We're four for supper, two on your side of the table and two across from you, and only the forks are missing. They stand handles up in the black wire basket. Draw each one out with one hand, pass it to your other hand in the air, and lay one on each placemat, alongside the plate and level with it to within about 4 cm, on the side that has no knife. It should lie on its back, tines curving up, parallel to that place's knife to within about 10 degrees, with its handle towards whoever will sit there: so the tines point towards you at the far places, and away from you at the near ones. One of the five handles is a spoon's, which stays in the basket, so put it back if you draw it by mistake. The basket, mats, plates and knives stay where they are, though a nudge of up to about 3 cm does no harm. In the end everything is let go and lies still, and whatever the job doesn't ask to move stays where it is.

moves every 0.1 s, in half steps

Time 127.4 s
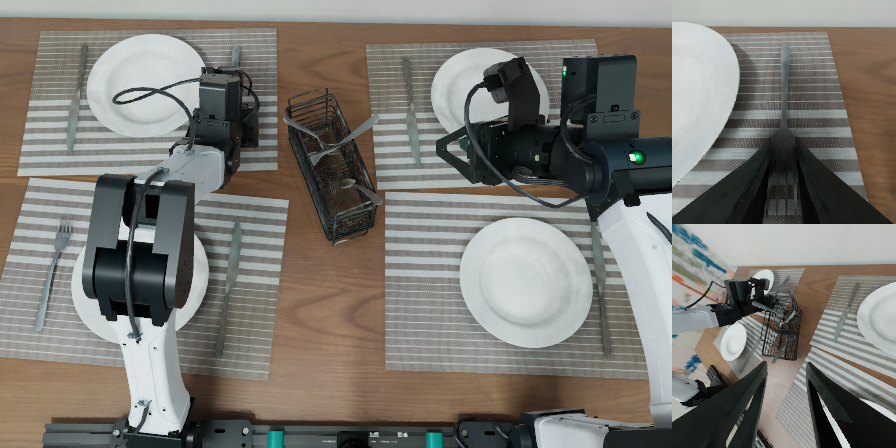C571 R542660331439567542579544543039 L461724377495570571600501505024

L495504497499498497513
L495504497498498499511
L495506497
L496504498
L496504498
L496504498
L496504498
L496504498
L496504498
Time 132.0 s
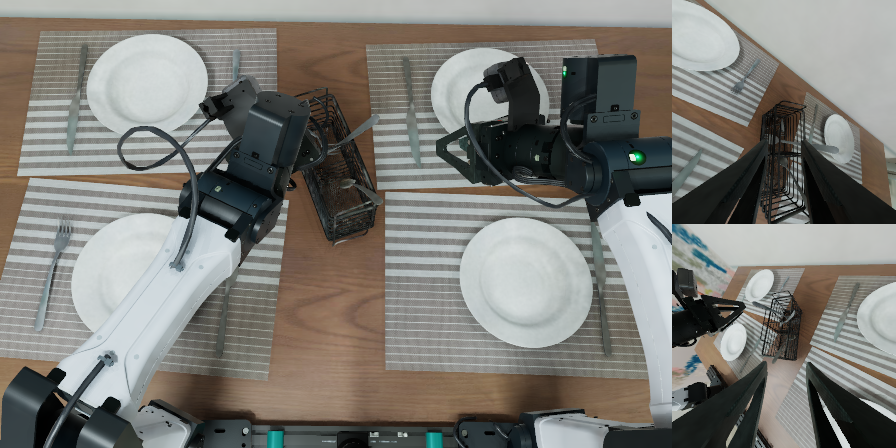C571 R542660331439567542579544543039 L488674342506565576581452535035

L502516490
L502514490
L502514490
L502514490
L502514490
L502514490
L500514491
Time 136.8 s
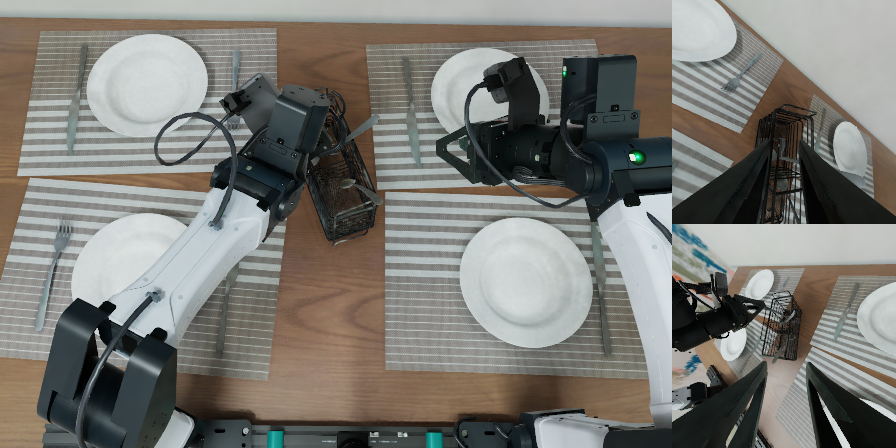C571 R542660331439567542579544543039 L491685351502566575579453540030

L500492515
L503498508
L503502503
L503500503
hold
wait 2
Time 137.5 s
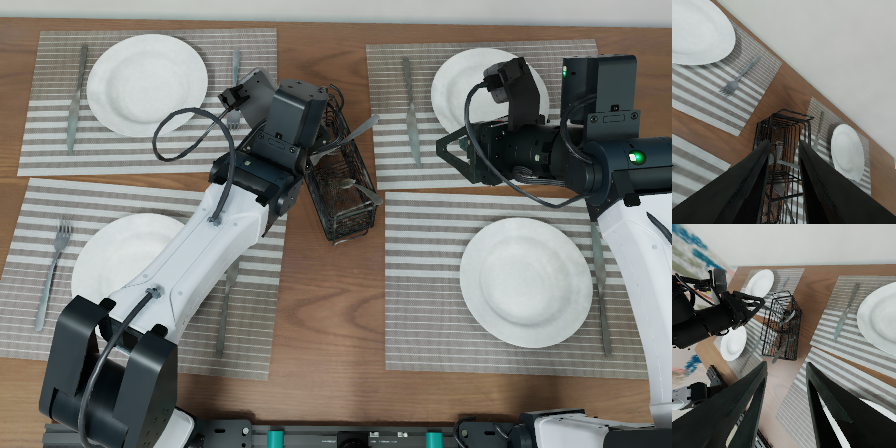C571 R542660331439567542579544543039 L491684353502566575578452540030

L501500503498500499470
L502500501498500499470
L500502500498500499491
hold
hold
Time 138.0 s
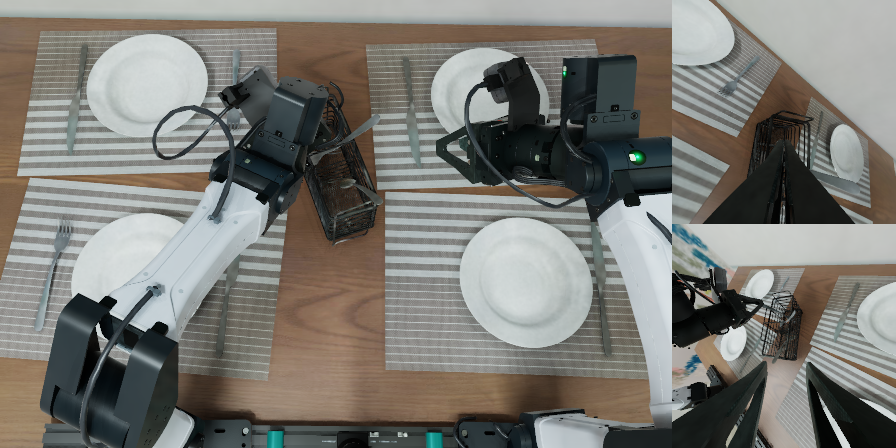C571 R542660331439567542579544543039 L491684353502566575578452540002

hold
hold
hold
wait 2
R503504499504498500506 L497482497
R505506498509496500506 L494462495
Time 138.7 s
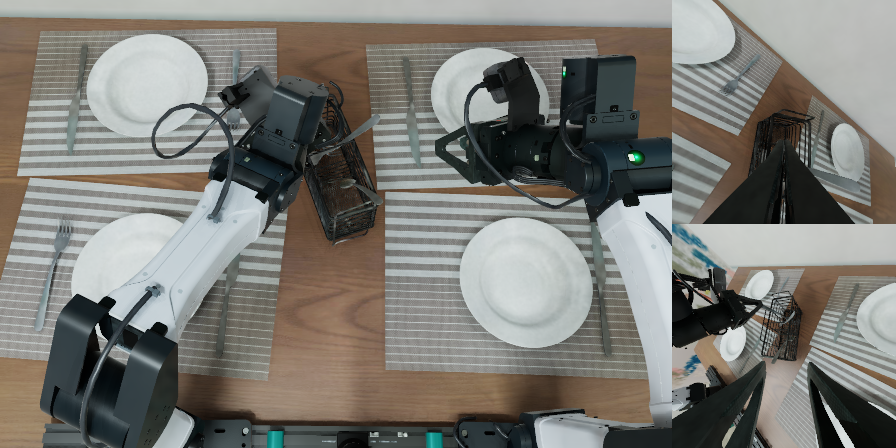C571 R542661331440567543579544543043 L491684353502567574578453541002

R509508495512496499500 L489434495
R508500493515494500500 L487410494505500498499
R508494493517492501500 L485392493510500498499
R506496492517492501500 L486380491512500497499
R503496493513492500500 L490402493512502497499
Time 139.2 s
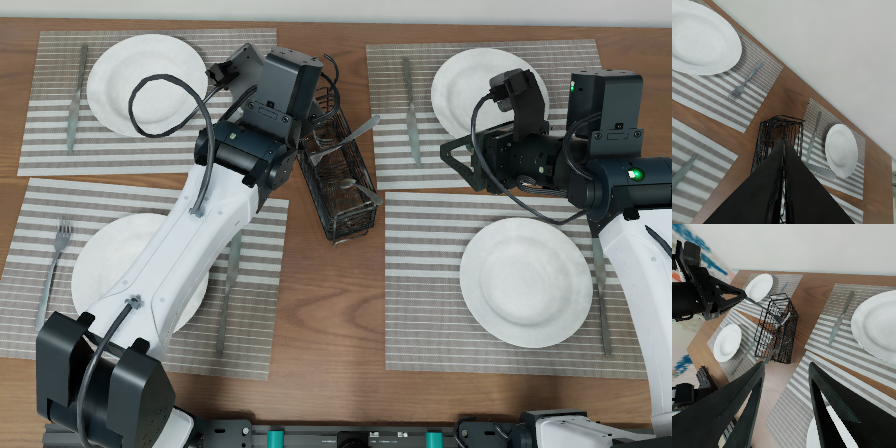C571 R544663331439564547578540548045 L489671352501570572578455543002

R502496492511492501500 L489402490512502497499
R503496495513492501500 L484404486509502500499
R503496495513494501500 L486402487509502500499
R503496493512494499500 L486392487512504499499
R503496493513494500500 L488394483510508498499
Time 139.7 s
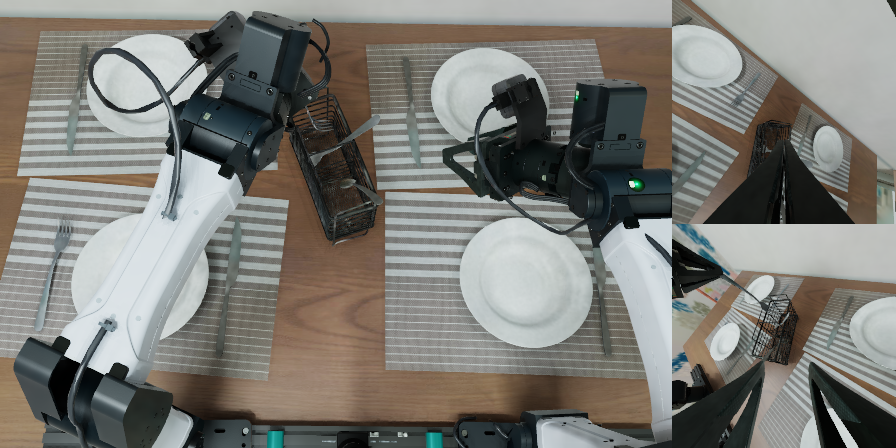C571 R545664331437561549577538552045 L486656350502569572578454542002

R503496495513494500500 L490402484508508497499
R503498493513492501500 L499422482505522494499
R505498494513492500500 L513448477501534489499
R506500492515492500500 L525474474495546487499
R506500492517492501500 L538480471497552483499
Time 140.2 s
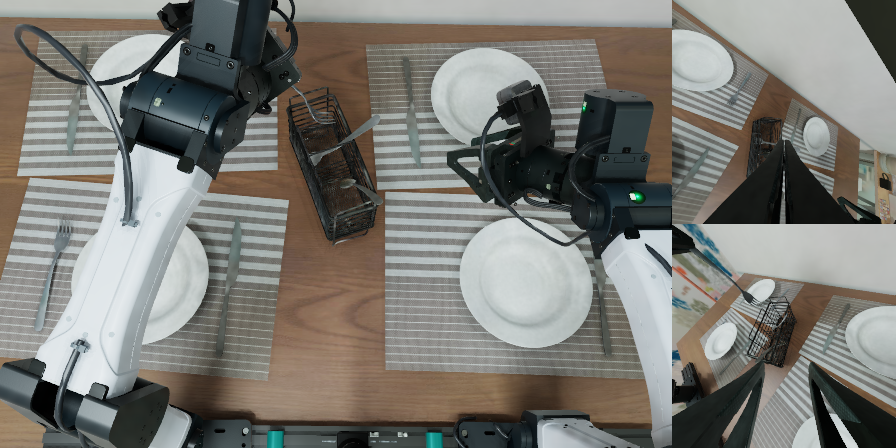C571 R547665331436557552576533556045 L486645348516569570579449533002

R504500491517490501500 L551482471498554481499
R504500491515490500500 L558486470498556481499
R504500491515490500500 L566492471499558479499
R503500493518490499500 L570498477500556480499
R503500493518492499500 L577512485499556479499
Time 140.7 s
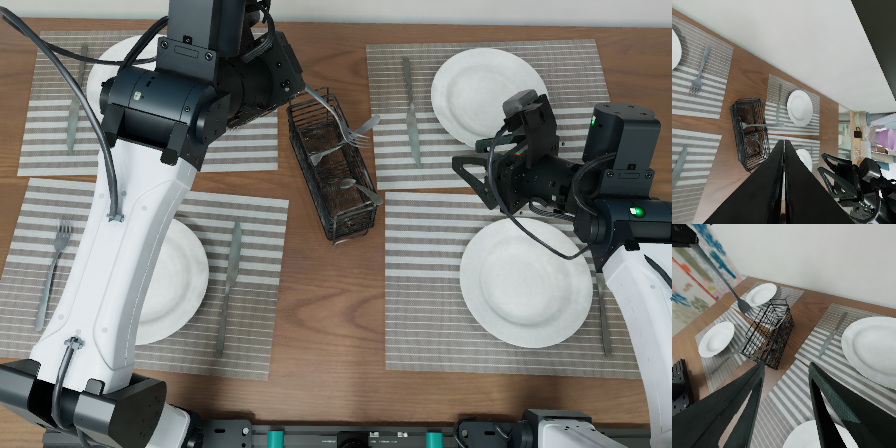C571 R549667331434551555573528562045 L495644344545568559578439511002

R504500491517492501500 L584524490496556480499
R506500492515492500500 L589532493496556480499
R506500492515490500500 L593532495499556479499
R502498492511492501500 L570514491503542484499
R500498491511492501500 L571514489503540484499
